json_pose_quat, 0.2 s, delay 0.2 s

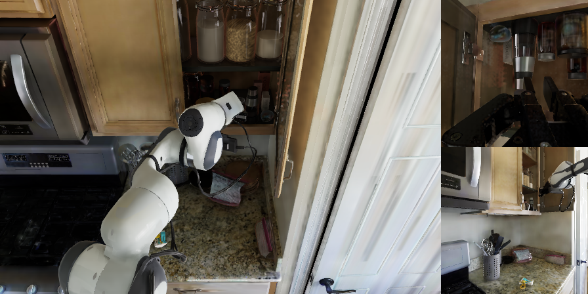R 703 -267 655, 83 -34 -44, 37 93 -2, 18. Camera -247 -249 1290, 77 3 -64, 4 -100 0
{"arm": {"position": [0.703, -0.267, 0.655], "rotation": [0.516, 0.157, 0.835, -0.106], "gripper": 0.018}}

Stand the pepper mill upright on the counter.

{"arm": {"position": [0.758, -0.290, 0.646], "rotation": [0.503, 0.180, 0.838, -0.107]}}
